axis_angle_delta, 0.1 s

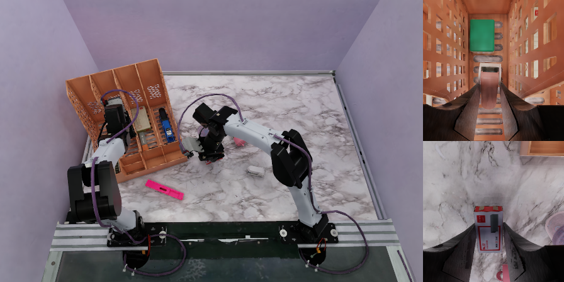R 281 42 53, -19 34 -92, 92 38 -5, 36. L 390 382 76, 72 25 -65, 33 -94 0, 26. Camera -146 58 961, 48 -2 -88, -2 -100 2

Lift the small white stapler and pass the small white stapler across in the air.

right position: 0.1 -0.1 -0.6; rotation: 0.57 -0.69 0.45 3.3; gripper: 0.0
left position: 0.0 0.0 0.0; gripper: 0.0
